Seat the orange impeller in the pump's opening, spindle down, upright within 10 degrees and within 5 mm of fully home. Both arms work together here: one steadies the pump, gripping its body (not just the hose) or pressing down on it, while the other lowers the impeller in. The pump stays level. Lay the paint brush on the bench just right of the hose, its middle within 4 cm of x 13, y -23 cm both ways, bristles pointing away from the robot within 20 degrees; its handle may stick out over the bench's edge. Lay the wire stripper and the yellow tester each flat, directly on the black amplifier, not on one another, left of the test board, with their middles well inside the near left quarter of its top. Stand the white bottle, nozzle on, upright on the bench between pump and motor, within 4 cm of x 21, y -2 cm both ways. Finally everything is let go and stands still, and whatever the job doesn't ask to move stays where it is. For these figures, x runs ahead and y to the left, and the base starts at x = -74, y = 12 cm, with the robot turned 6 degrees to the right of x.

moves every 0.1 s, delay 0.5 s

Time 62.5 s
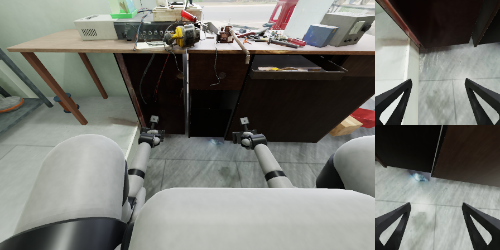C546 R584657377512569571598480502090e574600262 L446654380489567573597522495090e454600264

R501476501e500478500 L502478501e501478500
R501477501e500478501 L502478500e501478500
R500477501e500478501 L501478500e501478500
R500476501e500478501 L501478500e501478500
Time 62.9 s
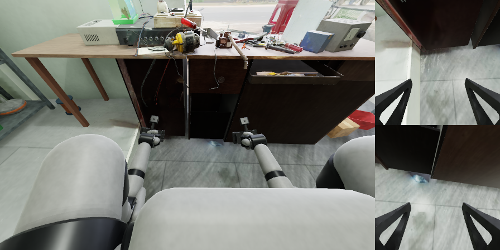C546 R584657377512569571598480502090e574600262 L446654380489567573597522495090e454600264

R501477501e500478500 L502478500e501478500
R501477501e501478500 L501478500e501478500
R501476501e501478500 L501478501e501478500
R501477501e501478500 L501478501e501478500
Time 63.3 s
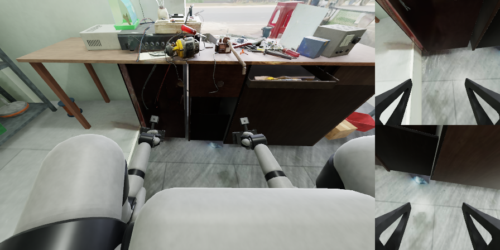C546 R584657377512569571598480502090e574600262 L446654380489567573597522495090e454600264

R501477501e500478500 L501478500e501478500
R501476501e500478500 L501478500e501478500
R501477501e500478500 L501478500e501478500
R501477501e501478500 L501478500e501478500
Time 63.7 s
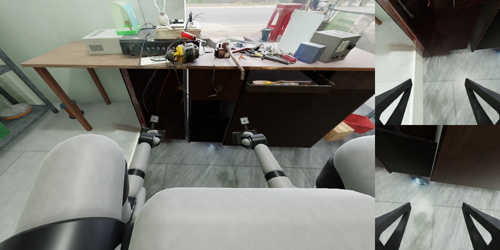C546 R584657377512569571598480502090e574600262 L446654380489567573597522495090e454600264

R501476501e501478500 L501478500e501478500
R501477501e500478500 L501478501e500478500
R500477501e500478500 L501477501e500478500
R500476501e500478500 L500478500e500478500
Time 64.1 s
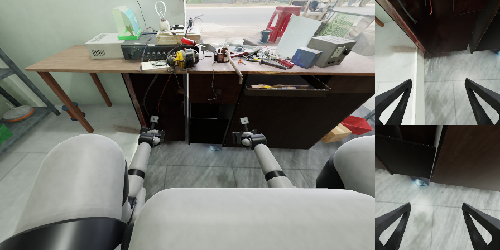C546 R584657377512569571598480502090e574600262 L446654380489567573597522495090e454600264

R501476501e501478500 L501478500e500478500
R501477501e501477500 L501478500e500478500
R501477501e500477500 L501478500e501478500
R501476501e500478500 L501478500e501478500
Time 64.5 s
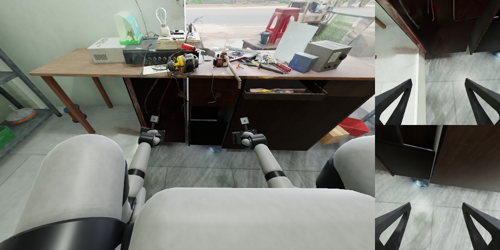C546 R584657377512569571598480502090e574600262 L446654380489567573597522495090e454600264

R501477500e500478500 L500478500e500478500
R501477500e500478500 L500478500e500478500
R500477501e500477501 L500478500e500478500
R500477501e500478501 L501478500e500478500
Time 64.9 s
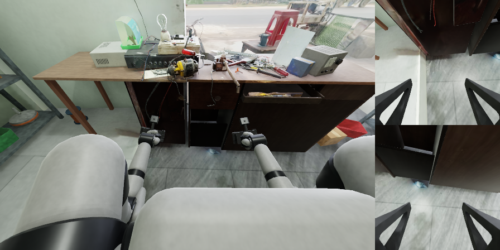C546 R584657377512569571598480502090e574600262 L446654380489567573597522495090e454600264

R501476501e500478501 L501478500e500478500
R501477501e500478500 L500478500e500478500
R501477501e501477501 L501478500e500478500
R501476501e501477501 L501478500e501478500
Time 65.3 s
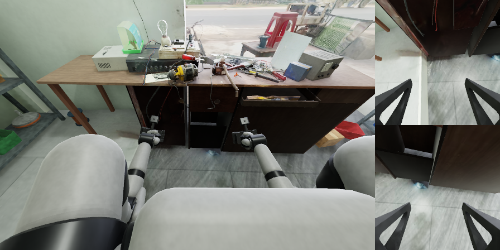C546 R584657377512569571598480502090e574600262 L446654380489567573597522495090e454600264

R501476501e500478500 L501478500e501478500
R500476501e500478500 L500478501e500478500
R501477501e500478501 L500478501e500478500
R501477501e500478501 L500478500e500478500
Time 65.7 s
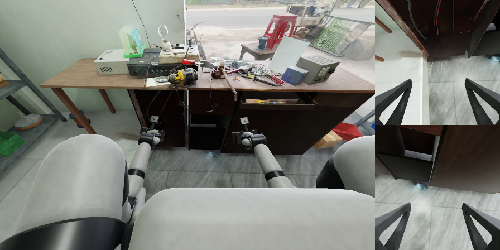C546 R584657377512569571598480502090e574600262 L446654380489567573597522495090e454600264

R501477501e500478501 L500478499e500478500
R501477501e500478500 L500478500e500478500
R501476501e501478500 L500478500e500478500
R500476501e501478500 L500478500e500478500
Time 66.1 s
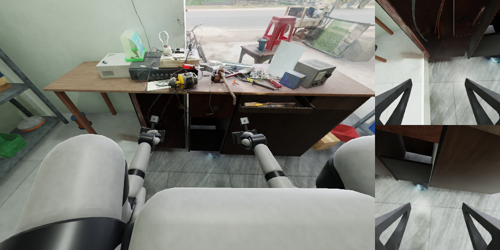C546 R584657377512569571598480502090e574600262 L446654380489567573597522495090e454600264

R501477500e500478500 L501478500e501478500
R501477501e500477501 L501478500e501478500
R501477501e500477501 L500478500e500478500
R501476501e500478501 L500478500e500478500
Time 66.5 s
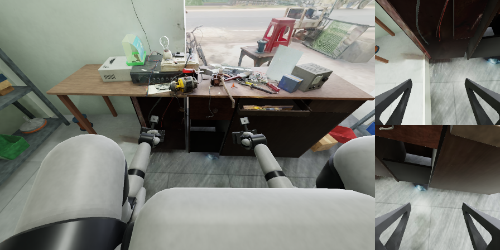C546 R584657377512569571598480502090e574600262 L446654380489567573597522495090e454600264

R501476501e500478500 L500478501e500478500
R501477501e500478501 L500478501e500478500
R501477501e500477501 L500477500e500478500
R501477501e501477501 L500478500e500478500
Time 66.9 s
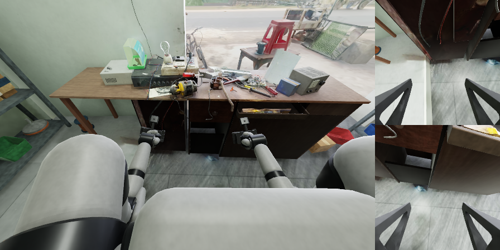C546 R584657377512569571598480502090e574600262 L446654380489567573597522495090e454600264

R501476501e501477500 L500478500e500478500
R501476501e500478500 L500478500e500478500
R500476501e500478500 L501478500e500478500
R500477501e500478500 L500478500e500478500
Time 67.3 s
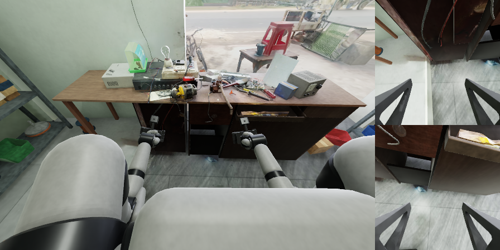C546 R584657377512569571598480502090e574600262 L446654380489567573597522495090e454600264

R501483501e500484501 L501484500e500484500
R501490500e500491500 L501491500e501491500
R501495501e500496500 L501497500e501496500
R501496501e500497501 L501498500e501497500
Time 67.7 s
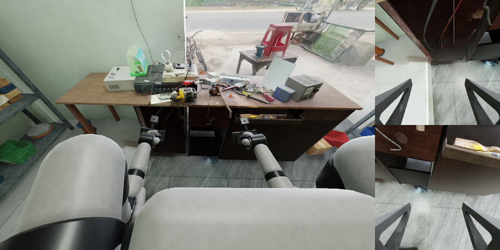C546 R584657377512569571598480502090e574601262 L446654380489567573597522495090e454600264

R501497501e500497501 L500498500e500498500
R501497501e500497501 L500498501e500498500
R500497501 L501498501
hold
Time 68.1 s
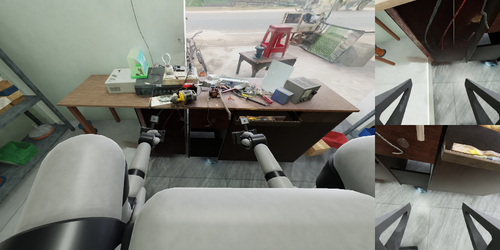C546 R584657377512569571598480502090e574600262 L446654380489567573597522495090e454600263

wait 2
R497496497499497500500 L503494497499503500500
R494492495498494499500 L505489494498506500500
R487485490496488498500 L510476488495513501500
R482483482493483498500 L514471480491518502500
R477477478492478497500 L516461477490522502500
R477473477492476496500 L516458475490524502500
R477472476492475496500 L516454475491526503500
R478470478492475496500 L517453476490526503500
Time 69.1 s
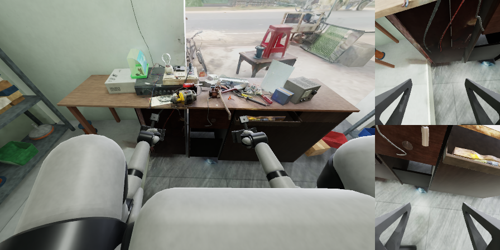C546 R581653377509570571597479509090e577599261 L448650380493568573597522489090e450599262

R479468479492475495500 L517454475490525504500
R478469479492475495500 L516452476491525504500
R478469478492476496500 L516453475490525503500
R478468478492476496500 L515453475490524503500
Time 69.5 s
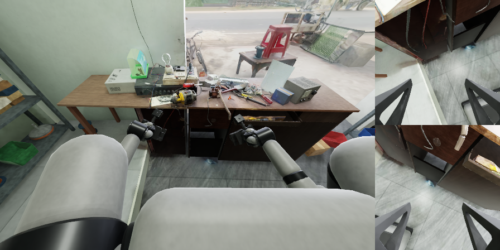C546 R569643366487578561587480545090e592592257 L457633369517578560586518452090e432588259

R478467479492475496500 L514455478491523503500
R479467481493476495500 L513458481493521503500
R479465483494476495500 L509469488495515502500
R476464482494475496500 L506478493498509501500e497470505
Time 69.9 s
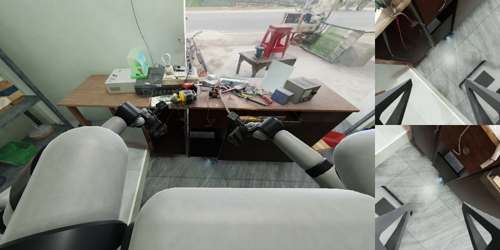C546 R558632357472586543564483575090e605577261 L466615358533586538562510422090e418569263

R480467485495477496500 L502490497499504501500e498480502
R482471486495479497500 L497497500
R488479491497486498500e498475511 L494498505
R492486495498491498500e498481508 L496499503
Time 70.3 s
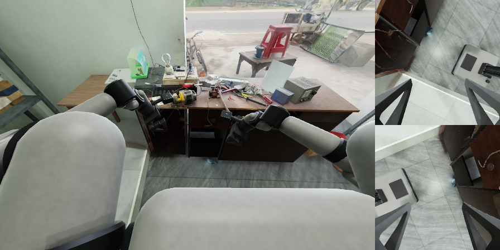C546 R548622348465591522537492593090e611563266 L471602350539590518540501408090e412553267

R498493499499496499500 L496499503
R500497501 L497499502
L498499502
L498499501
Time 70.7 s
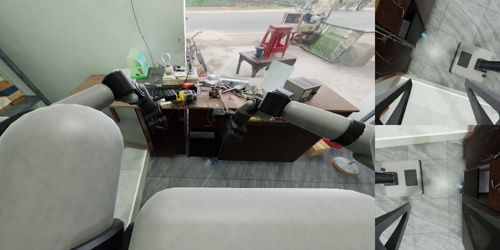C546 R539610340464593503506499600090e611551272 L474598348540591513534499406090e412546268

hold
hold
hold
hold
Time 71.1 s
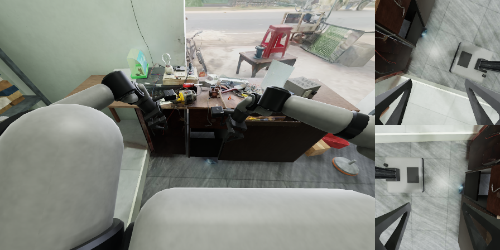C546 R538608339466594500500500600090e611547274 L473598348539591513534499406090e412546268

hold
B505498500
B509496499
B513494499
B516492499
B517491499
B517491499
B517491499
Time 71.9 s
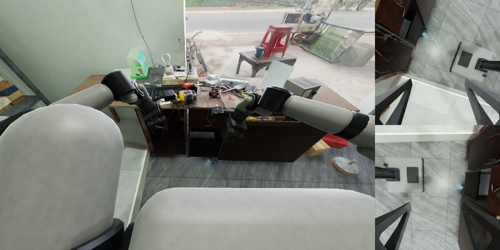C546 R538608340465594500500500600090e611547274 L473598348539591513534499406090e412546268

B517491499
B517491499
B517491499
B517491499
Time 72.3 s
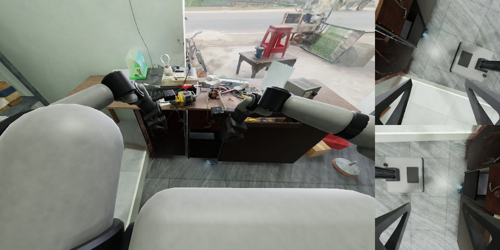C546 R539608340466594500500500600090e611547274 L473598348539591513534499406090e412546268

B517491498
B517491498
B517491499
B517491499
